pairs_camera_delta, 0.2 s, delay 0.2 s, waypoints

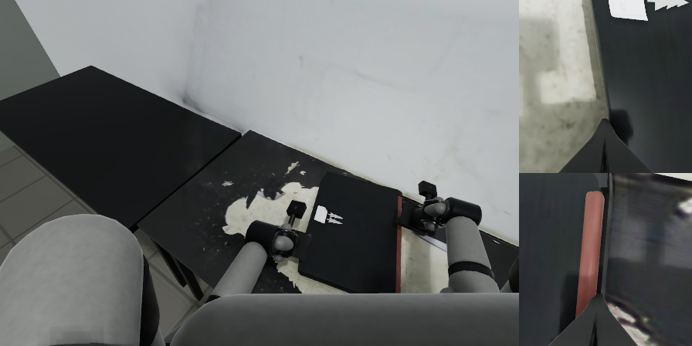R 445 144 806, -5 18 98, 93 37 -2, 0. L 119 206 747, 48 29 83, 83 14 -54, 0. Base. Camera 708, -1 -68 -73

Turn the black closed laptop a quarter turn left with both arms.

R: position x=-9 y=-2 z=+3 rotation rx=-0.1 ry=-1.7 rz=-1.2 | L: position x=+0 y=+6 z=-5 rotation rx=+0.1 ry=+0.3 rz=+0.5 | base forward=+0 left=+0 turn_left=+0.0
